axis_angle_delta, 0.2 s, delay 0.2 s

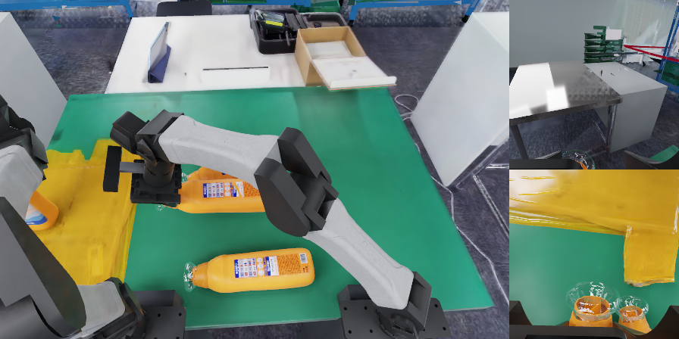R 282 202 115, 7 32 -94, 99 10 11, 50. L 296 537 344, 41 91 -7, 91 -41 6, 74. Camera -92 30 736, 58 -3 -81, -3 -100 1

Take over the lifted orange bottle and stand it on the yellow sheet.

right position: 4.1 1.1 7.9; rotation: 0.85 -0.07 -0.53 16.4; gripper: 0.9
left position: 2.1 -4.8 -2.5; rotation: 0.03 0.12 -0.99 14.9; gripper: 7.4
